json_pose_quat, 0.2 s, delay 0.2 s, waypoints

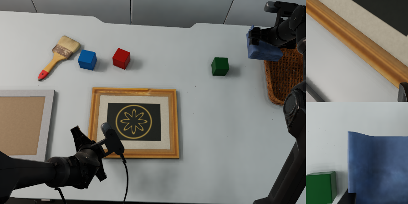R 549 -413 159, 38 -1 -93, -7 -100 -2, 87. L 210 141 60, 46 11 -88, -75 -49 -45, 0. Camera 3 1 852, 42 -5 -91, 0 -100 6
{"right": {"position": [0.549, -0.413, 0.159], "rotation": [0.002, -0.981, 0.038, -0.192], "gripper": 0.087}, "left": {"position": [0.210, 0.141, 0.060], "rotation": [0.163, -0.846, 0.476, -0.178], "gripper": 0.000}}

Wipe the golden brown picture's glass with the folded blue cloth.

{"right": {"position": [0.561, -0.322, 0.161], "rotation": [0.000, -0.980, 0.027, -0.195], "gripper": 0.046}, "left": {"rotation": [0.164, -0.846, 0.476, -0.178]}}
